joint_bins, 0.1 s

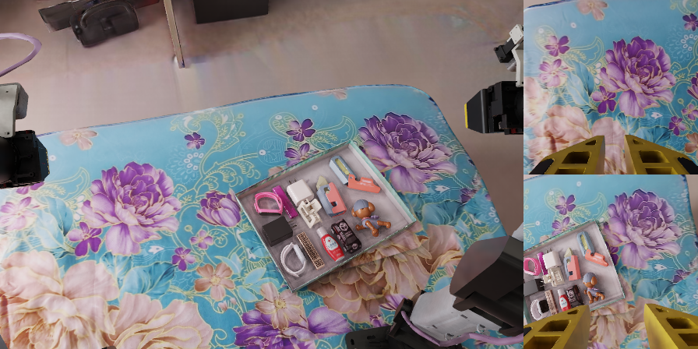R joints -40 85 106 -93 -26 -33, 255 -370 319, 50 15 -85, 0 -99 -17, 36. L joints 12 78 99 -84 5 11, 277 294 313, 47 2 -88, 1 -100 -2, 13. Camera -81 19 808, 51 -8 -86, -15 -99 0

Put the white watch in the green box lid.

done
